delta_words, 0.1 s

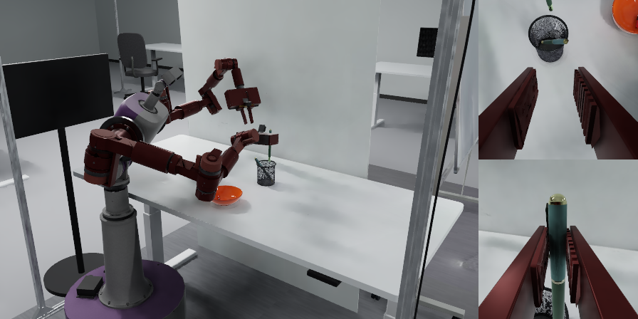R 136 588 1917, 51 19 84, 86 -7 -50, 11. L 44 556 2059, 24 85 -47, -89 0 -46, 25. Camera 827, 0 34 94, 100 0 0

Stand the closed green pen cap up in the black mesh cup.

R right 1 up 2 away 10 tipaway 2 cw 2 tipleft 3 close 11 L right 3 away 1 close 1
